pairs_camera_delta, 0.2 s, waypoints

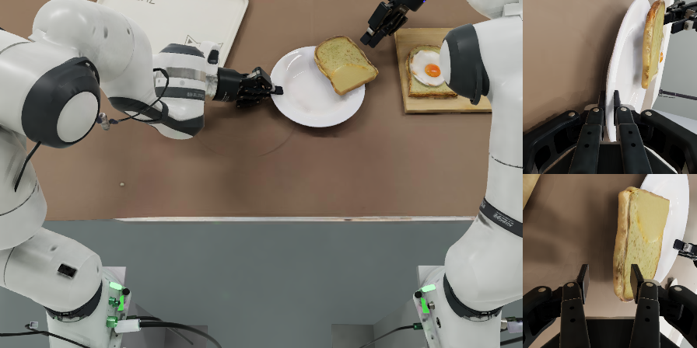R 261 -322 1245, -59 67 45, -55 7 -83, 45. L 36 -194 1217, 88 4 48, 44 -44 -78, 10. Camera 1063, -1 -40 -92

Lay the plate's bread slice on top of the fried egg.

R: position x=-1 y=+3 z=-4 rotation rx=-0.1 ry=-0.4 rz=+0.0 grip=+1 | L: position x=-5 y=-2 z=-2 rotation rx=+0.6 ry=+0.2 rz=-0.3 grip=-10
